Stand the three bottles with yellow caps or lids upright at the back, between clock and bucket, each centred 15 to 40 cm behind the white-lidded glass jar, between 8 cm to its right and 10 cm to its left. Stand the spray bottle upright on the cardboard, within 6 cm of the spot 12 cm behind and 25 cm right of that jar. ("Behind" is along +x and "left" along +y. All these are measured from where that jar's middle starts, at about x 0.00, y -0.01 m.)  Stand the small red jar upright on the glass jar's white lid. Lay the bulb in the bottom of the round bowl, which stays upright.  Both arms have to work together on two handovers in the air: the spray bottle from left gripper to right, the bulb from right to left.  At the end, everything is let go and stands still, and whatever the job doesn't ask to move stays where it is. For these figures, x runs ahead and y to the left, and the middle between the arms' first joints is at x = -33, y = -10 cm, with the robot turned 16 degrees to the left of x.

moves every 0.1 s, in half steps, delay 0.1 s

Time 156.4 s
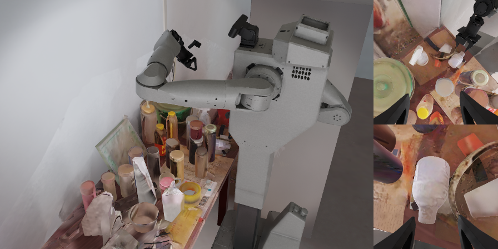C534 R558825688443582495521520596048e683757642 L505722700549583525546499411056e460688580

R506502487498494494500
R506502489498494494500
R503500486497496497500
R500500496
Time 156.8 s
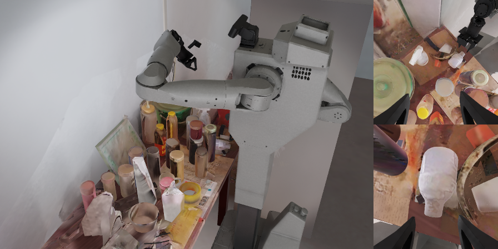C534 R559826686446583492518522596048e685757645 L505722700549583525546499411056e460688580

hold
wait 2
R493512494
R487526488
R483542485
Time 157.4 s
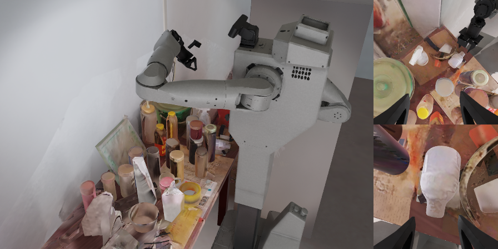C534 R558827685446583491517522596048e684758646 L505722700549583525546499411056e460688580

R487548488
R492546490
R494542491
R494532496e499510518
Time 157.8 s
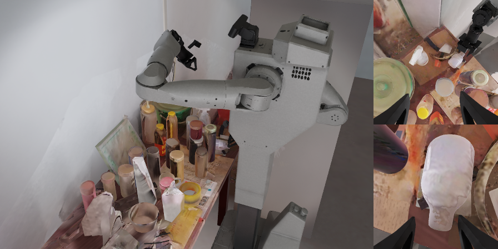C534 R556836682446583490517522596048e682760646 L505722700549583525546499411056e460688580

R495524498e500510522
R497512499498500501471
R501504502500502500471
R501500502500502500481
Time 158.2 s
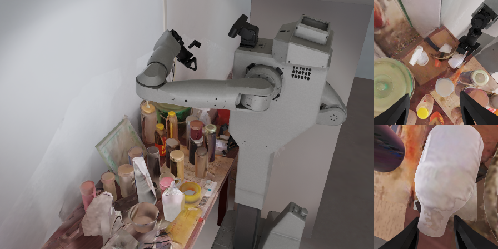C534 R555840681446583490517523596038e681762648 L505722700549583525546499411056e460688580

R501500502500500500481
R501500502500500500481
R501484502
R500468500
R493442505497504503490
